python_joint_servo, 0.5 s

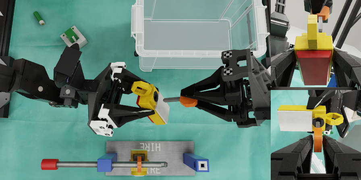R joints 19 -27 37 -39 27 -20, -71 -93 302, -1 87 -49, 42 45 79, 9. L joints -9 12 43 -4 -71 -21, -69 -20 251, -10 -96 28, -91 20 37, 44. Camera -132 2 687, 19 1 -98, 1 -100 -1
right.servo_j([0.332, -0.463, 0.650, -0.674, 0.463, -0.350])
right.gripper.move(0.009)
left.servo_j([-0.160, 0.206, 0.744, -0.064, -1.243, -0.360])
left.gripper.move(0.044)

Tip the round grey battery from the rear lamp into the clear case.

right.gripper.move(0.000)
left.servo_j([-0.168, 0.208, 0.744, -0.065, -1.256, -0.359])
left.gripper.move(0.032)
